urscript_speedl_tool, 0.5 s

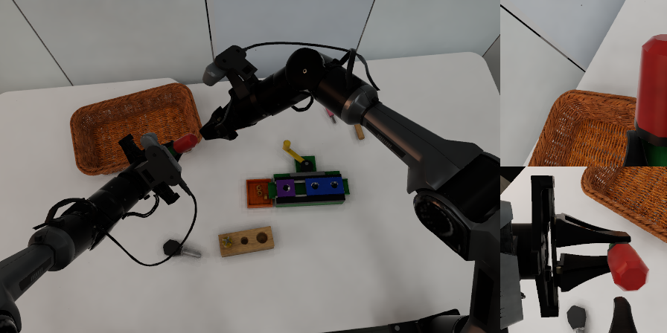R -63 588 323, -71 70 -2, 43 46 78, 47. L -152 666 308, 40 51 76, 56 52 -64, 19. Camera 846, 0 92 38, 100 0 0

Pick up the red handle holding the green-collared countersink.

speedl(in_tool([0.001, 0.000, -0.001, 0.00, 0.00, 0.00]), a=5) # right
rq_move(133) # right
speedl(in_tool([0.001, 0.000, -0.001, 0.00, 0.00, 0.01]), a=5) # left
rq_move(255) # left
